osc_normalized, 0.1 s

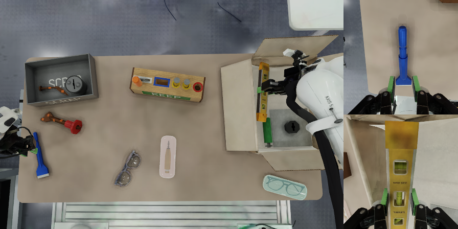R 632 -335 80, 3 43 -90, -8 -90 -44, 40. L 395 544 62, -36 -10 -93, 27 -96 0, 34. Camera 445 -2 904, 11 1 -99, 1 -100 -1

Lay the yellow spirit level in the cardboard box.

[0.001, -0.002, -0.051, 0.000, 0.000, 0.000, 1.00, 0.000, 0.000, 0.000, 0.000, 0.000, 0.000, 0.21]
